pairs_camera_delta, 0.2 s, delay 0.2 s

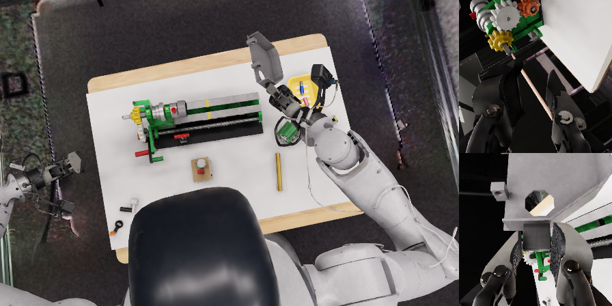R 110 -159 1113, -53 -63 56, 55 24 80, 27. L -425 21 1250, 76 -40 51, -53 7 85, 20. Camera 1361, 0 -15 -99

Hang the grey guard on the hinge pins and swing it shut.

R: position x=-39 y=-40 z=-14 rotation rx=-3.1 ry=-8.6 rz=+1.4 grip=-27 | L: position x=+0 y=+0 z=+0 rotation rx=+0.0 ry=+0.0 rz=+0.0 grip=+1
